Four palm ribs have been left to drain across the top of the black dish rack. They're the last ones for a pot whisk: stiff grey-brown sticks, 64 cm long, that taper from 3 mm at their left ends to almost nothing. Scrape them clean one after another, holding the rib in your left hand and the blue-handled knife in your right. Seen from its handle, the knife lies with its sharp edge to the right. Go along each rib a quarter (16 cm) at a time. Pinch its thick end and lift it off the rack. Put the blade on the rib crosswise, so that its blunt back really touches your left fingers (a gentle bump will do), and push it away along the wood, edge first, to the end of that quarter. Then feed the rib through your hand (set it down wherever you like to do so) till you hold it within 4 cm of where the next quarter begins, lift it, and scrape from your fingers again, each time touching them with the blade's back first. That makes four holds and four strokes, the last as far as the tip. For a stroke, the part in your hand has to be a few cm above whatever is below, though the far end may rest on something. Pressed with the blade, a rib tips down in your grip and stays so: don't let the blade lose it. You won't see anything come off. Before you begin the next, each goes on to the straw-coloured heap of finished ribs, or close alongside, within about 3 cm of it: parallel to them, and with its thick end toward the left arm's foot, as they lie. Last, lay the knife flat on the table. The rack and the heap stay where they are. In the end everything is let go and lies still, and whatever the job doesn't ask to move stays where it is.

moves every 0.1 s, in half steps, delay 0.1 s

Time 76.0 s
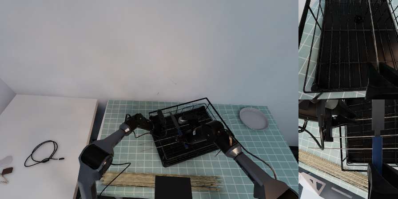C551 R544678332472593525594522525015 L523700356565575517525500403010

L500500500500500500495
L500500500500500500495
hold
hold
hold
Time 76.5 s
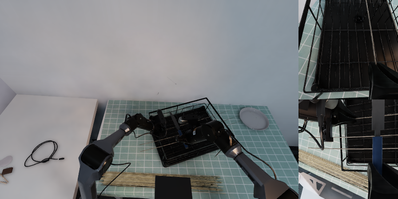C551 R544678332472593525594522525015 L523700356565574517525500403003

L500500500500500500507
R490506503 L500476500501502492500
R478510508 L500450500503502486500
R471514512 L500430500505500480500
R467520514 L500420500504500478500
R479518510 L498444500501500484500
R488514505 L498470500499502492500
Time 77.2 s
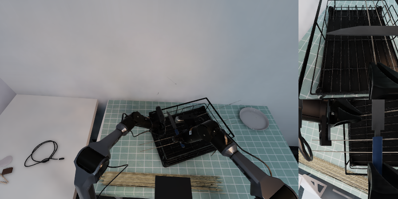C551 R540679334471592525594522526015 L524690357571568520526501403003

R496510502 L498490500
R498508502 L498496498
R498508502
R498508502
R498506502
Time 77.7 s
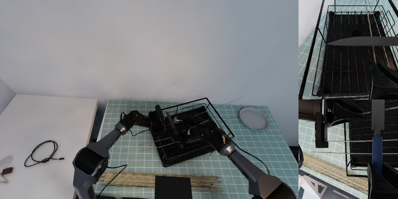C551 R539680334471592525594522525015 L524688356572566519525501403003

R500504500
hold
hold
hold
hold
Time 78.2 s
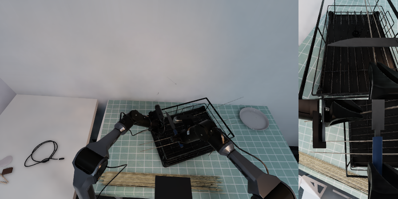C551 R539680334472593525594522525015 L524688356573566519525500403003

hold
R494516494
R487532491
R483534489
R481530489
R475520490
R469514488
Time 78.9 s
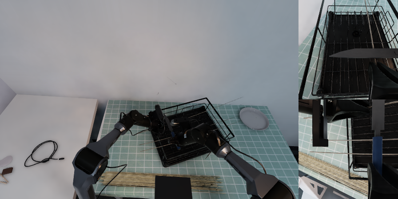C551 R535684333471592526594522526015 L524688356573566519525500403003

R479512491
R489510493
R510508505
R529508516
R548506527
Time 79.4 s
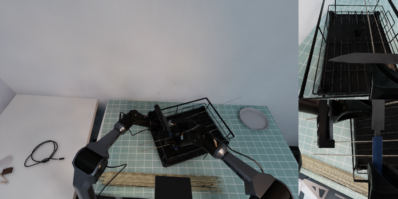C551 R533685333472592527594522525015 L523688357573566519525500403003

R560506532
R570508531494500498490
R576508527492500499490
R582512522492500499490
R583514518490498499490
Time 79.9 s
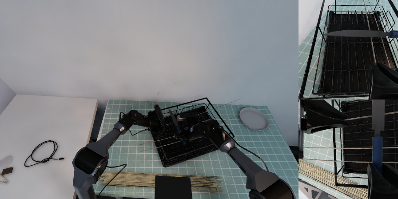C551 R546685341472592528594521526015 L523688357573566519525500403003

R583518516492498499490
R583522514492498501490
R581528514492498501490
R581530512492498501490
R573530509492498503490
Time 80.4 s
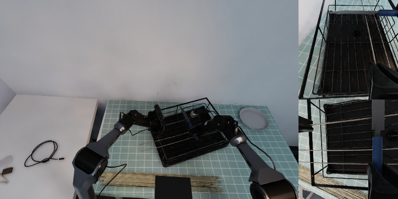C551 R561686347473592527594521526015 L523688357573566519525500403003

R565528506492498503490
R540522499492498503490
R518516493492498503490
R503512488492498503490
R499508488492500505490
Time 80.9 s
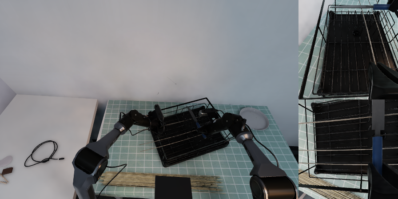C551 R573689350473592527594520526015 L523688357573566519525500403003

R499508488492500505490
R499508488492500505490
R499508490494500502490
R499506492
R500506494
